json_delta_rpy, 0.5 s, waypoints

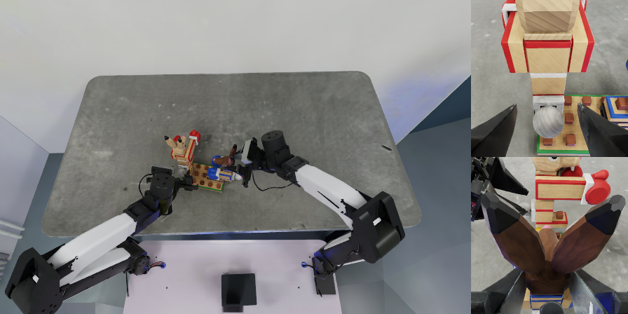R 295 8 169, 21 85 -48, 97 -23 2, 34. L 291 178 119, 85 -16 -51, -18 -98 1, 55. Camera -90 -9 918, 48 0 -88, 0 -100 0

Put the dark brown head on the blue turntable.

{"right": {"position": {"x": -1.1, "y": -0.2, "z": 0.8}, "rotation": {"roll": -0.2, "pitch": 0.4, "yaw": 0.0}, "grip": 0.64}, "left": {"position": {"x": 0.5, "y": -0.5, "z": -0.7}, "rotation": {"roll": -0.1, "pitch": -0.4, "yaw": 0.6}}}
